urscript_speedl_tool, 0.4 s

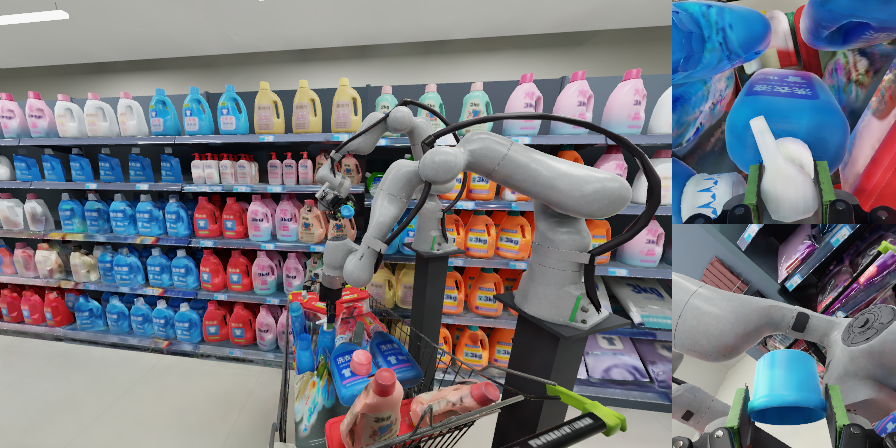R 43 162 926, 23 5 -97, -68 72 -13, 53. L -25 573 788, -10 99 3, -9 -4 100, 36. Camera 1394, 0 23 97, 100 0 0

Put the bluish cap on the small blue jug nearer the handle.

speedl(in_tool([-0.001, 0.000, 0.000, 0.00, 0.00, 0.00]), a=5) # right
rq_move(215) # right
speedl(in_tool([0.000, 0.000, 0.001, -0.01, 0.01, -0.01]), a=5) # left
rq_move(152) # left
